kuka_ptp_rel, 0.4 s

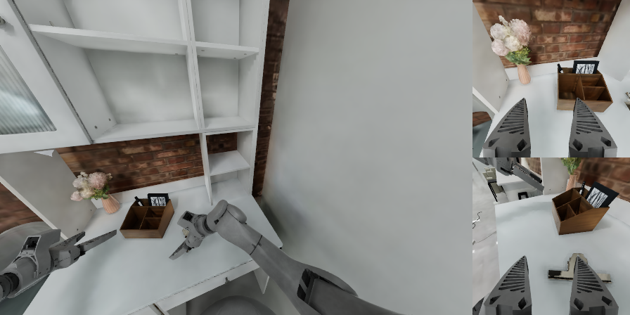R joints -34 0 -52 -98 -23 -57 50, 389 276 71, 11 66 -74, 99 -17 0, 119. L joints 94 26 -50 -106 -30 26 -33, 388 618 136, 84 5 -53, 6 -100 0, 119. Base. Camera 47 24 716, 87 -1 -49, 0 -100 1

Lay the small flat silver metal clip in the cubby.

L: GRIP(119.2)
SET_base({forward 19.4, left 0.6, turn_left -0.89})
